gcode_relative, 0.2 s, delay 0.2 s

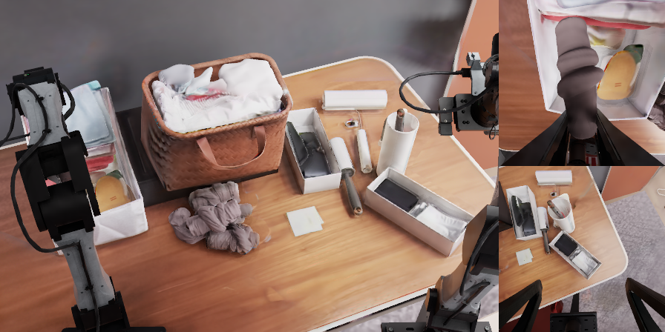R 269 -355 323, 47 0 -88, -1 -100 -1, 98. L 287 415 177, 3 1 -100, 41 -91 0, 30. Camera -540 62 1116, 67 -1 -74, -2 -100 0

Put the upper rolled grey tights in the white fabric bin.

T2 G91 G1 X-2.6 Y7.2 Z-18.7 A4.5 B2.0 C0.3 S27.1
